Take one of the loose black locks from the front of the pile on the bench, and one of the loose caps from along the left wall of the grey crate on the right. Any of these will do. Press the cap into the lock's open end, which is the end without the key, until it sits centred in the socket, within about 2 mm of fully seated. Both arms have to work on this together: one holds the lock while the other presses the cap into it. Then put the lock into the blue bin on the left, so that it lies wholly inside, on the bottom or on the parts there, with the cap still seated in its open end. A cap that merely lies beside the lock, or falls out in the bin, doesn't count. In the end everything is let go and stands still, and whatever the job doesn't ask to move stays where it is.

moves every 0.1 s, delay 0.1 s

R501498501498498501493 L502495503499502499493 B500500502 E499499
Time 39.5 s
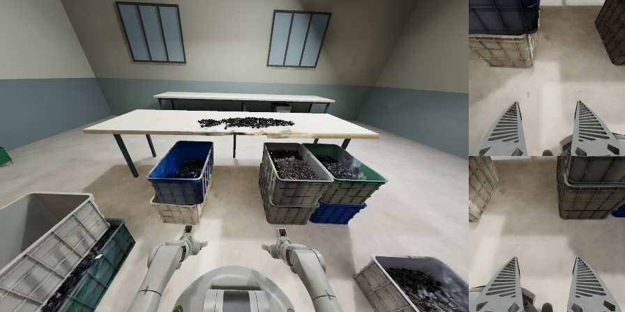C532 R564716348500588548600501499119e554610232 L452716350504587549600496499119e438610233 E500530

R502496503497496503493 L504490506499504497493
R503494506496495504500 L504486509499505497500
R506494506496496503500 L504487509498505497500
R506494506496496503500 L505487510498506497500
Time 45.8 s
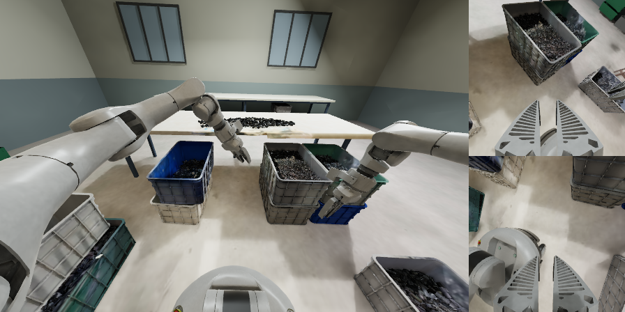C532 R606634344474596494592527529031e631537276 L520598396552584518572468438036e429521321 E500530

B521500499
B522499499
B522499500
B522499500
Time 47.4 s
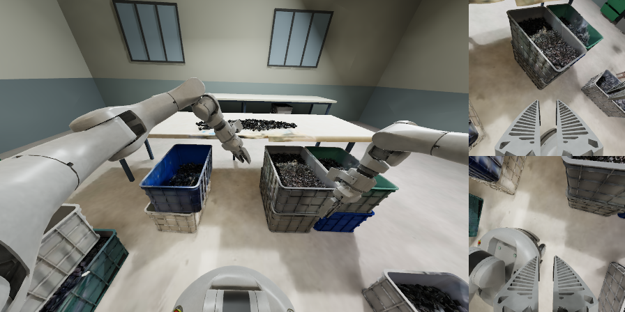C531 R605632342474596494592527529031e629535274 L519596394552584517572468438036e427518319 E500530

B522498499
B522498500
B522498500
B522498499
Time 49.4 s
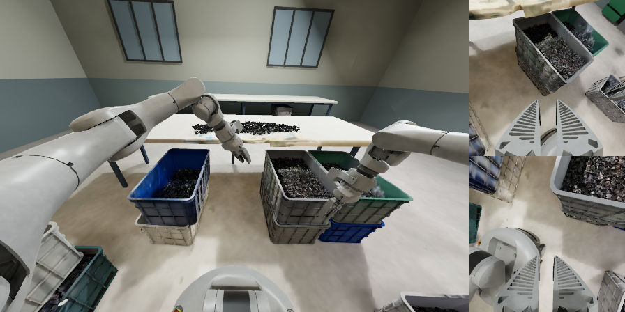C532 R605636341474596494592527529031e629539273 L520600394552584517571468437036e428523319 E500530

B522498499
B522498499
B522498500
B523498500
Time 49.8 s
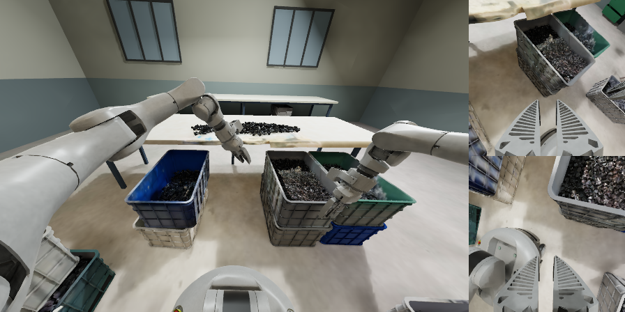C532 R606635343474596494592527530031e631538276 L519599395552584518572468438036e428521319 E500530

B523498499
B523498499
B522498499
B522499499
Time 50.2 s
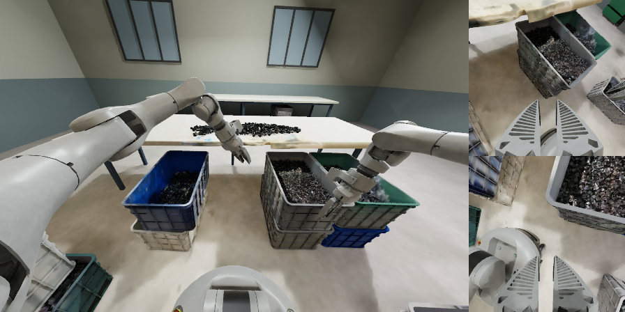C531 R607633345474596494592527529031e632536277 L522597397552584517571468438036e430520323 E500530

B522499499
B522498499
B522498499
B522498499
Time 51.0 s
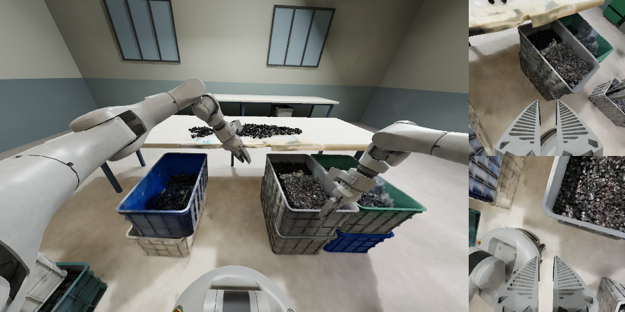C531 R605632344474596494592527529031e630535276 L519596396552584517572468438036e427519321 E500530

B523498499
B523498499
B523498500
B522498499
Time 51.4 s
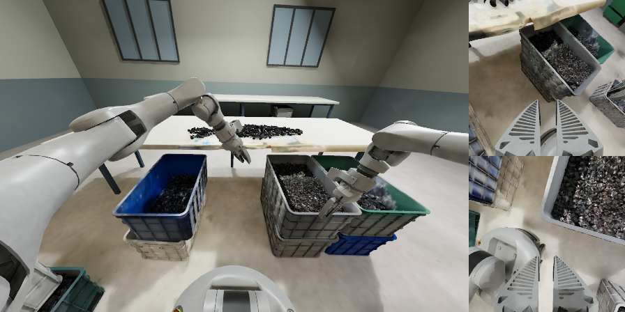C531 R604633344474596494592527529031e629536276 L518597396552584518572468438036e427520320 E500530

B522499499
B522499499
B522499499
B522498499
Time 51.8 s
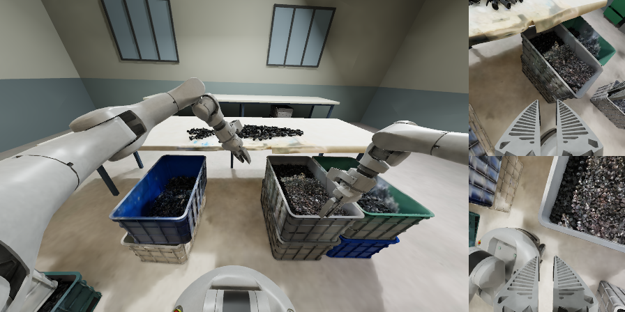C531 R603630342474596494592527529031e628533274 L517594393552584518572468438036e426516318 E500530

B522498499
B522498499
B522498500
B522498500
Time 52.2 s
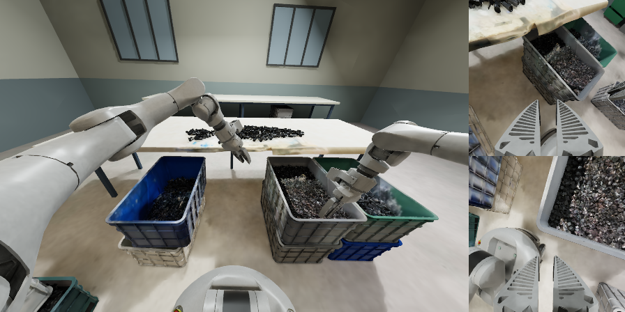C532 R605635342474596494592527529031e629539275 L519600394552584517572468438036e427522319 E500530

B522498499
B522498499
B523498499
B523498499
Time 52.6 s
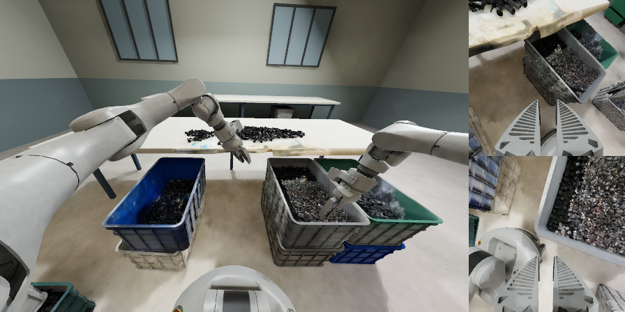C531 R604633344474596494592527529031e629537276 L519598396552584517572468438036e427520321 E500530

B523498499
B522498499
B522498499
B522498499
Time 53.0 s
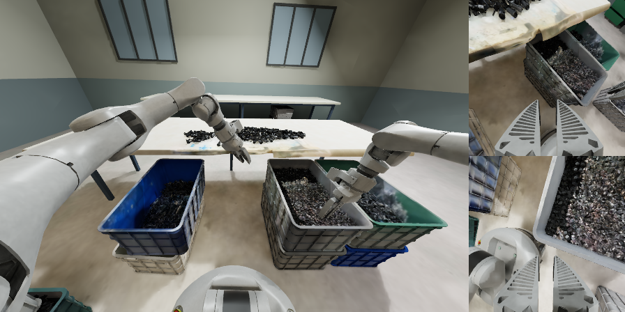C531 R603631341474596494592527528031e626534273 L517595395552584517571468437036e425517321 E500530

B522498499
B522498499
B522498499
B522498499
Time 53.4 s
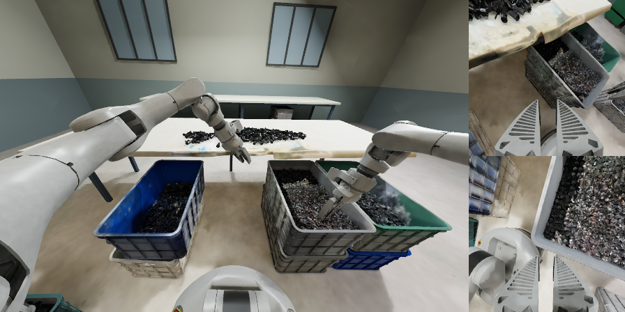C531 R605636342474596494592527529031e629539274 L519600394552584517572468438036e427522319 E500530

B522498499
B522499499
B522499499
B522499500
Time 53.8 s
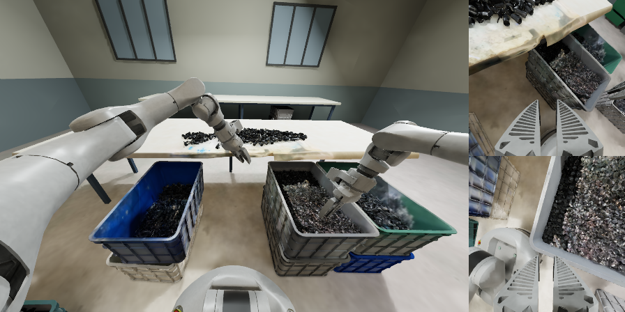C531 R604632344474596494592527529031e629536276 L518596396552584517572468438036e426519321 E500530

B523498500
B523498499
B523498499
B522498499
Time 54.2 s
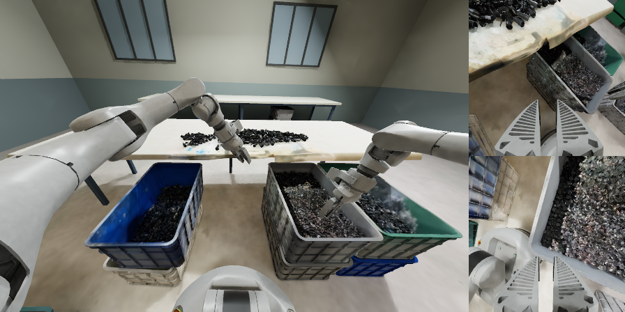C532 R604635343474596494592527529031e628538275 L518599395552584517571468438036e426521320 E500530

B522498499
B522498499
B522498499
B522498499
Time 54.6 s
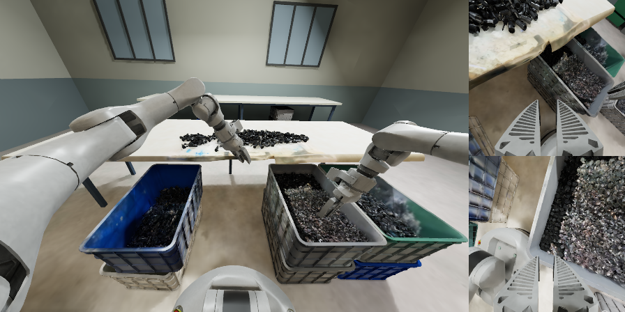C532 R603634340474596494592527530031e628537272 L517598391552584518572468438036e426521315 E500530

B522498499
B522498499
B522498499
B522498499
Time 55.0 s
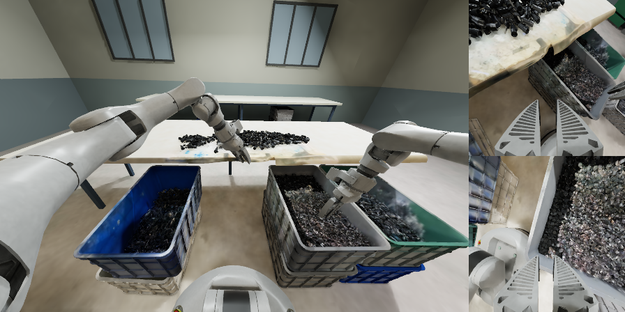C532 R607634344474596494592527529031e632538276 L522599396552584517572468438036e430521321 E500530

B523498499
B523498499
B523498499
B522498499
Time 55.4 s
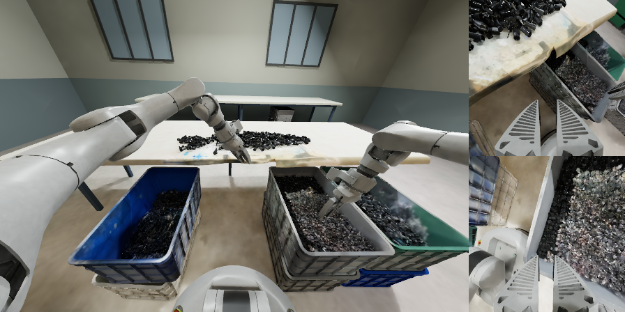C532 R605634340474596494592527528031e628538272 L520599394552584517571468437036e427521320 E500530

B522498500
B522498500
B522498499
B522499499
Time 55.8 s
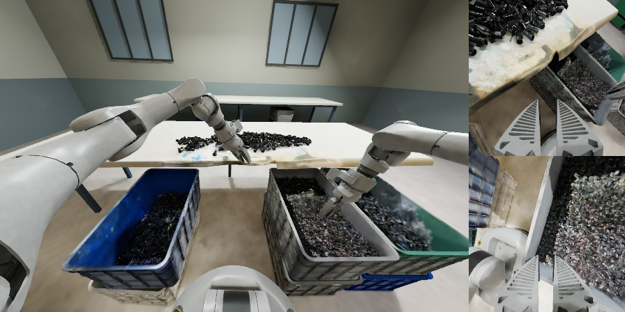C532 R608637347474596493591527530031e633540279 L522601398552584518572468439036e431523322 E500530

B522499499
B522498499
B522498499
B522498499
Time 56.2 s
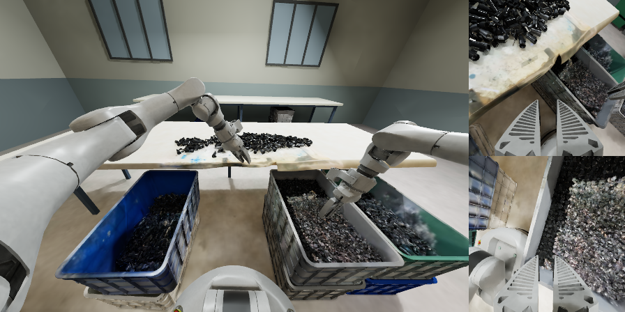C532 R605634343474596494592527529031e630538275 L520599394552584518572468438036e428521319 E500530

B523498499
B523498499
B523498499
B522498499
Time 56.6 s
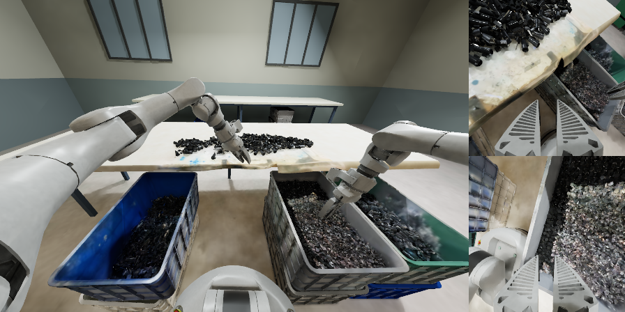C531 R604635343474596494592527529031e628538275 L519599395552584517571468438036e426521320 E500530

B522498499
B522498499
B522498499
B522498500
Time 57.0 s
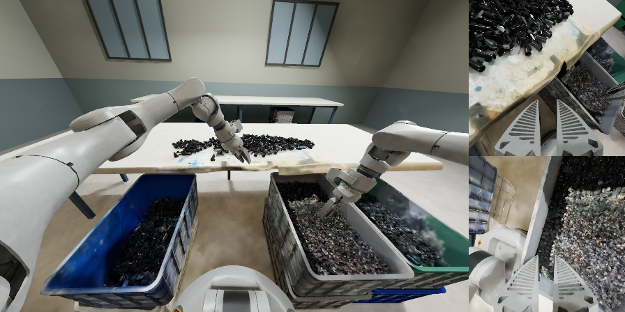C531 R604632342474596493591527530031e629535274 L517596393552584518572468439036e427519316 E500530

B522498499
B522498499
B522499499
B522499499
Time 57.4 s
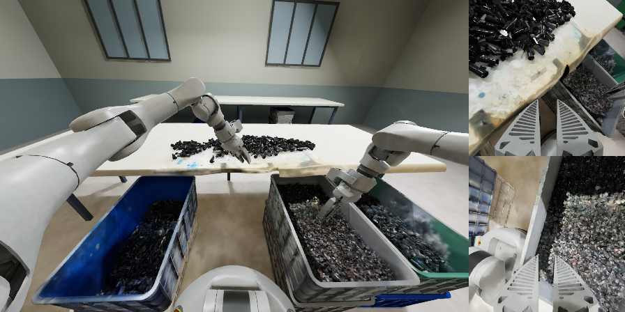C532 R605635341474596494592527529031e630538273 L520599393552584517572468438036e428522318 E500530

B523499499
B523498499
B523498499
B522498499
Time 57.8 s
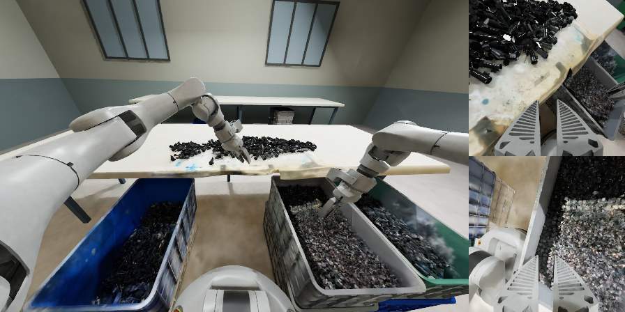C531 R604635343474596494592527529031e628538275 L518599395552584517571468437036e426522320 E500530

B522498500
B522498499
B522498499
B522498499
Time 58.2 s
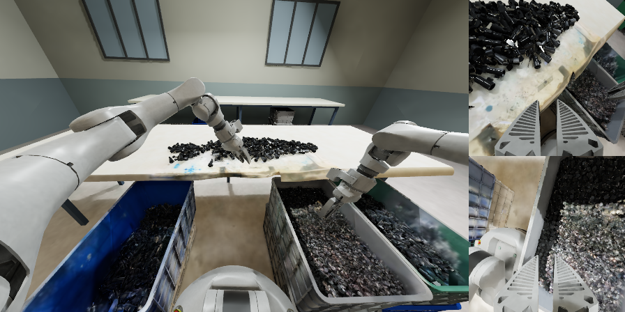C532 R607633342474596494592527529031e631536274 L521597394552584518572468438036e429520319 E500530

B522498499
B522498499
B522498499
B523498499
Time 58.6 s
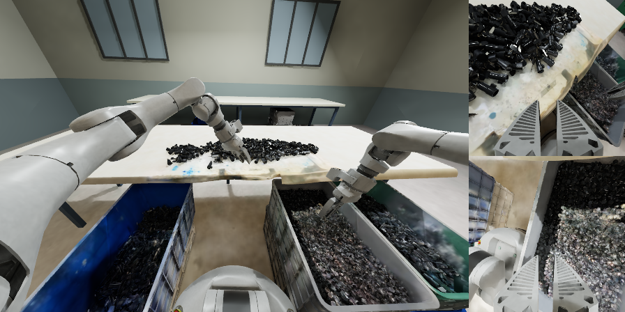C532 R609637346474596494592527530031e634540278 L523601398552584518572468438036e431524322 E500530

B523498499
B523498499
B522498500
B517498500
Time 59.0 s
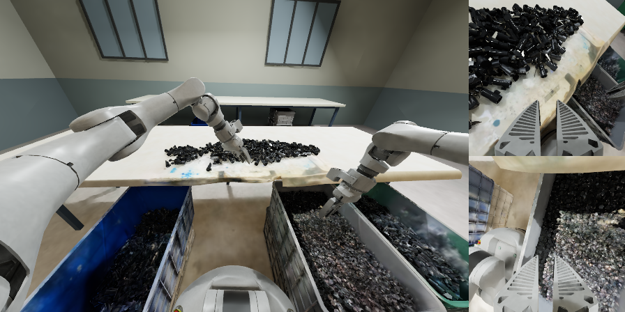C532 R605631343474596494592527529031e630535275 L520596396552584517571468437036e428518321 E500530

B512499500
B507499500
hold
hold
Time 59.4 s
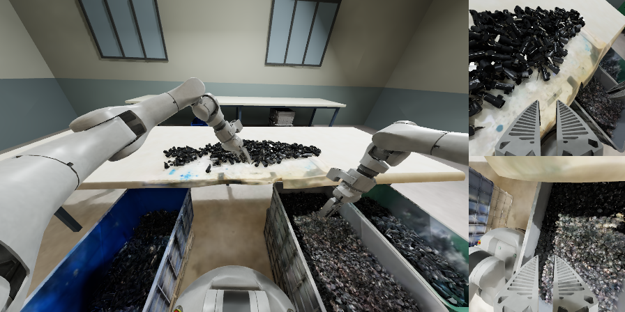C531 R604632344474596494592527529031e629535276 L518596395552584518572468438036e427519320 E500530

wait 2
L503501503500499501500e505500501
L511505512502497502500e514501504
L522509521505495504500e525502507
L531513527507492507500e536504508
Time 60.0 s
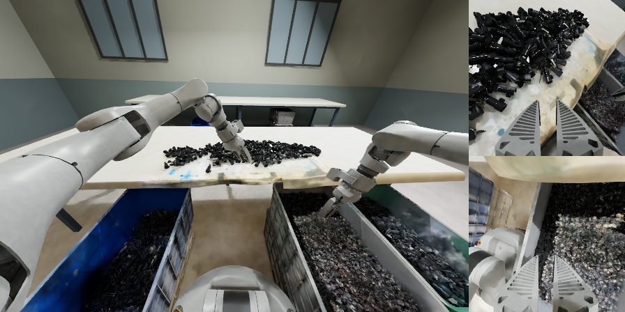C531 R604632344474596494592527529031e629535276 L520598399549584522575472440036e431519321 E500530

L535515527508491509500e544505508
L536516521507490509500e547506506
L532514514506490509500e546505502
L526512508505490509500e542504500
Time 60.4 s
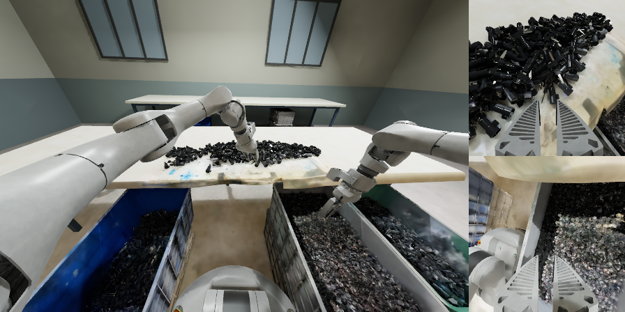C531 R604632344474596494592527529031e629535276 L531603411534586537585488449036e446520323 E500530

L519509502504492507500e533504498
L513506498502495504500e520503498
L506503498e510501499
L503502498
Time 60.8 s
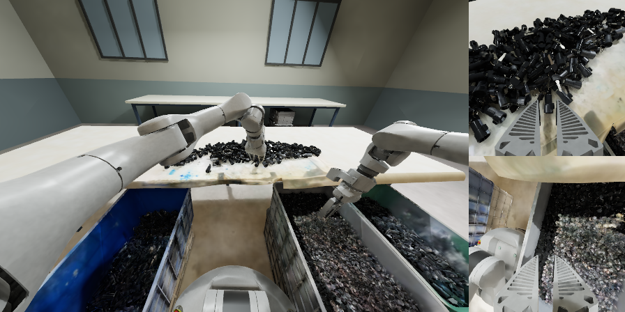C531 R604632344474596494592527529031e629535276 L536606412522587544591498457036e457522323 E500530

hold
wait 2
L500506500e501502500
L499516500e500508500
L499519501e499510501
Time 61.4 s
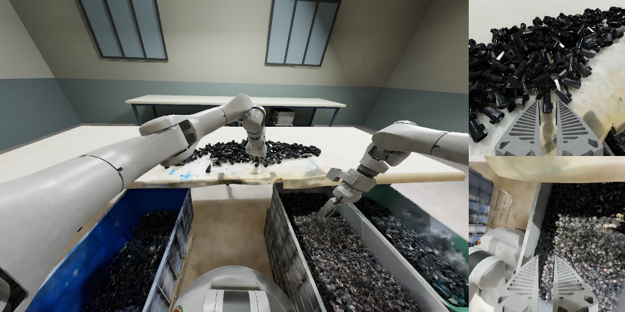C531 R604632344474596494592527529031e629535276 L537607412522587544591498458036e458522323 E500530

L498512501e499507500
L498505501
L498501501
L498500502
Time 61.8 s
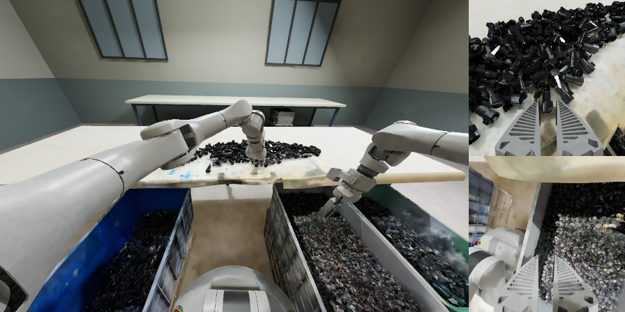C531 R604632344474596494592527529031e629535276 L537611412523587544591498458036e458524323 E500530

L498500502
L498500502
hold
hold
L500500500500500500464
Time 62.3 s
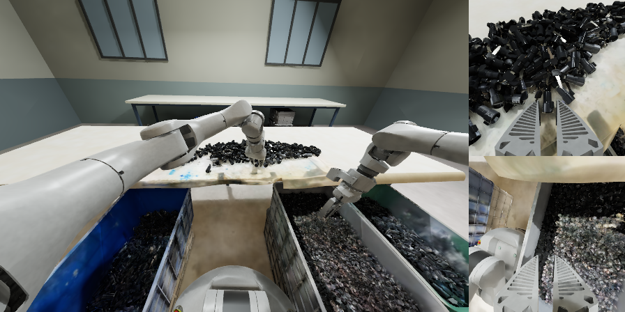C531 R604632344474596494592527529031e629535276 L537612412522587544591498458036e458524323 E500530

L500500500500500500464
L500500500500500500476
L500500500500500500476
L500500500500500500476
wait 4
R499502500500499501500e500500501
R495507501500498501500e499501502
